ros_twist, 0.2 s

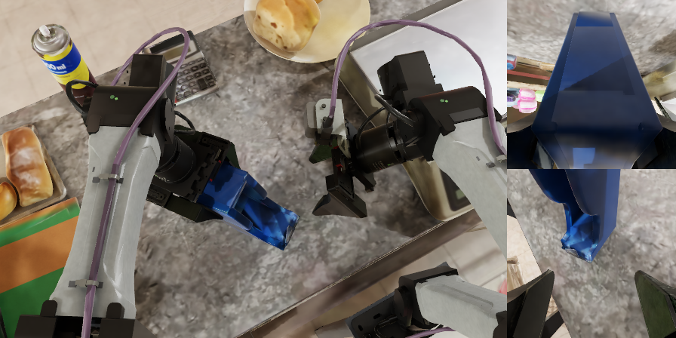R 235 -166 165, 30 76 -57, 87 -46 -17, 87. L 287 -31 169, -13 -28 -95, 60 -79 15, 67. Camera 71 31 825, 32 -17 -93, -47 -88 0

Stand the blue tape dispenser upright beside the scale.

right_twist: {linear: {x: 0.006, y: 0.058, z: -0.081}, angular: {x: 0.36, y: -0.31, z: 0.16}}
right_gripper: {position: 0.087}
left_twist: {linear: {x: -0.001, y: 0.002, z: -0.017}, angular: {x: 0.16, y: 0.43, z: 1.13}}
left_gripper: {position: 0.028}
